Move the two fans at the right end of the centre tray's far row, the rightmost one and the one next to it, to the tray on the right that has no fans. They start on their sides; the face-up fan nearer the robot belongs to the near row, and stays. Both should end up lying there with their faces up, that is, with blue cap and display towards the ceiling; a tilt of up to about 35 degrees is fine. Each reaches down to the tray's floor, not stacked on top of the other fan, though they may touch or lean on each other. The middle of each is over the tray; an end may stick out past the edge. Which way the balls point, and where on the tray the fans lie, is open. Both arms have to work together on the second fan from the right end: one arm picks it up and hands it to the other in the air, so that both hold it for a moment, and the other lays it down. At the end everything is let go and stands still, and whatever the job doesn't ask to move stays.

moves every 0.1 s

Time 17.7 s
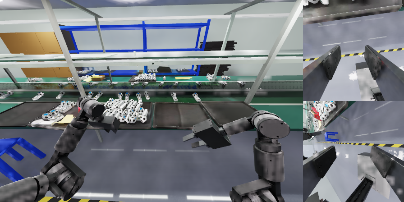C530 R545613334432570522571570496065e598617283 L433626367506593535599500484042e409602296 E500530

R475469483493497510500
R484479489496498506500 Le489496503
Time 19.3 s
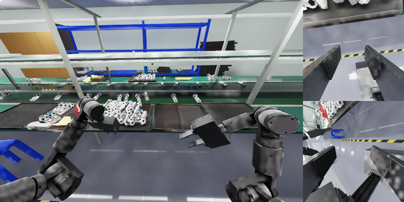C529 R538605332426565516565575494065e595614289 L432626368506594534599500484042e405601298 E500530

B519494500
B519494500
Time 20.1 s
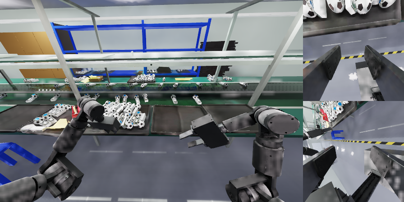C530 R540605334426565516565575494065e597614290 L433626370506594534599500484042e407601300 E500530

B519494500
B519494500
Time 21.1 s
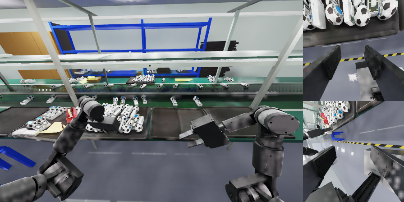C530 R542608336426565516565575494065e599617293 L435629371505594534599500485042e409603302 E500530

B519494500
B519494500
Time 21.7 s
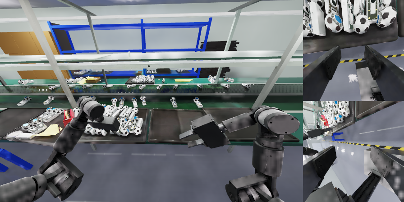C530 R540609330426565516565575493065e597618286 L434630367506594534599500484042e407605297 E500530

B518494500
B518494500
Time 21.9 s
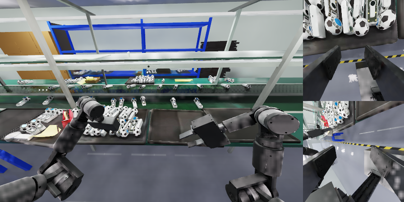C530 R538604333426565516565575493065e595613289 L431625369506594534599500484042e405599300 E500530

B518494500
B519494500
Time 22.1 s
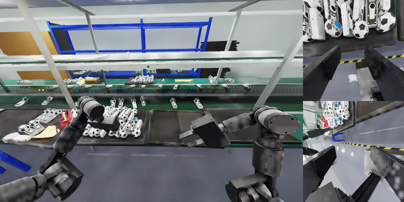C530 R541602333426565516565575494065e598611289 L435623369506594534599500484042e408598299 E500530

B519494500
B519494500
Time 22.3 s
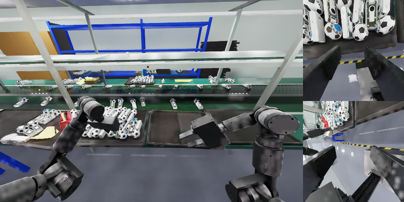C530 R540607333426565516565575494065e597616290 L433628368505594534599500485042e407603299 E500530

B519494500
B519494500
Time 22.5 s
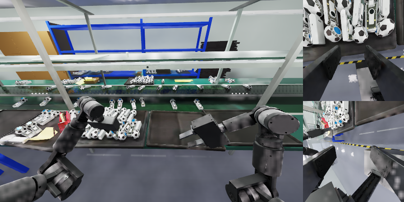C530 R539605331426565517565575493065e596614286 L433626368506594534599500483042e406601299 E500530

B519494500
B519494500
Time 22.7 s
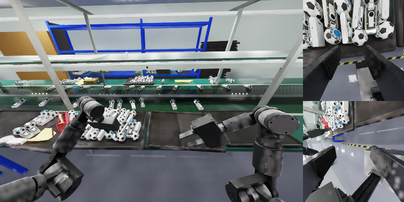C529 R539606332426565516565575494065e596615289 L433627368506594534599500484042e406602299 E500530

B519494500
B518494500
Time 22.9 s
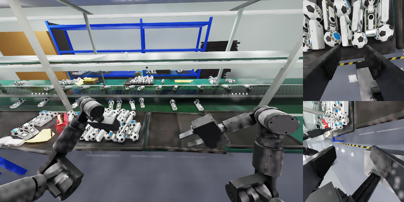C530 R543604333426565516565575493065e600613289 L437625370506594534599500484042e410599300 E500530

B518494500
B518494500
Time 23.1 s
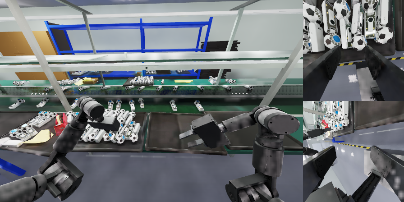C529 R542604332426565516565575493065e599613289 L436625369506594534599500484042e409600300 E500530

B519494500
B519494500
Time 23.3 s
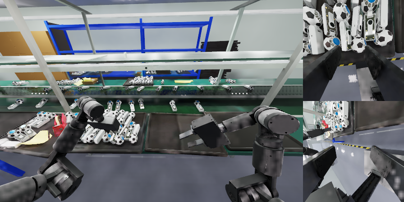C530 R540605331426565517565575493065e597613287 L434626368506594534599500483042e407600299 E500530

B519495500
B519495500
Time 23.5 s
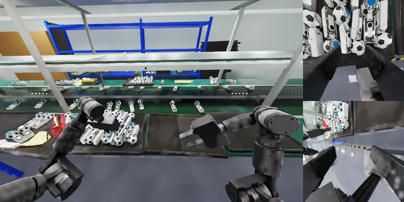C530 R539605332426565516565575493065e596613288 L433626368506594534599500484042e406600299 E500530

B519494500
B519494500
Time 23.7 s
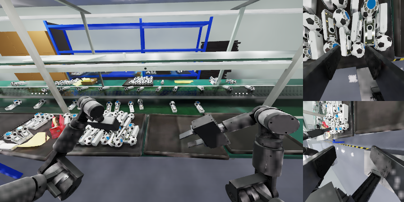C530 R538604331426565516565575494065e595613288 L432626367506594534599500485042e405600297 E500530

B519494500
B519494500
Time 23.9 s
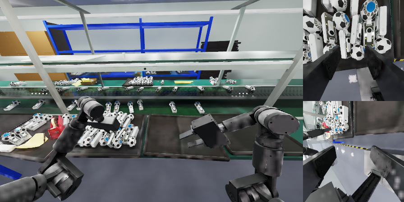C531 R541607334426565516565575494065e598616290 L434628370506594534599500484042e408603300 E500530

B519494500
B518494500
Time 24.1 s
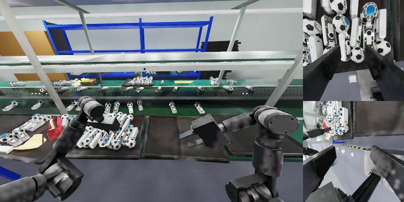C530 R538604336426565516565575494065e595612292 L431625371506594534599500484042e405599302 E500530

B518494500
B518494500
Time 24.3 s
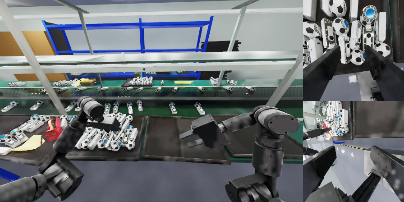C530 R538607332426565516565575494065e595616288 L432628367506594534599500484042e405602298 E500530

B519494500
B519494500
